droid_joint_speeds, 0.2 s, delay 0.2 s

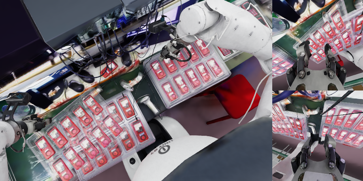R joints 0 -29 16 -104 8 41 87, 404 -218 215, 5 28 -96, 8 -96 -28, 43. L joints 27 -20 -43 -99 2 -4 -88, 424 353 209, 16 -19 -97, -47 -88 10, 46. Camera 235 25 849, 16 -10 -98, -51 -86 0

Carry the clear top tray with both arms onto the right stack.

[-0.05, -0.41, -0.12, 0.23, 0.12, 0.18, 0.00, 0.65, -0.38, 0.06, 0.65, 0.17, -0.24, -0.08, 0.00, 0.63]
